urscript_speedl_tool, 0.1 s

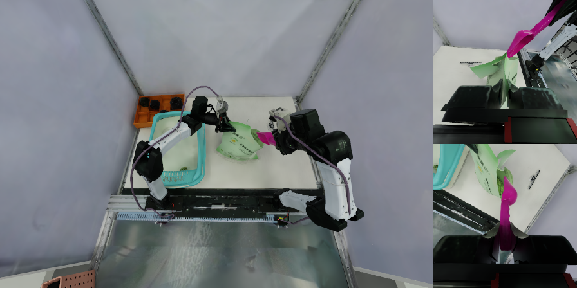R 236 600 329, -23 77 59, 84 -14 52, 20. L 65 690 473, 98 13 -13, -11 -16 -98, 10. Camera 970, -3 87 49, 100 3 0

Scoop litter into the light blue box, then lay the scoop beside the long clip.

speedl(in_tool([0.032, 0.023, 0.096, 0.15, -0.35, -0.48]), a=5) # right
rq_move(255) # right
speedl(in_tool([0.000, 0.000, 0.000, 0.00, 0.00, 0.00]), a=5) # left
rq_move(254) # left
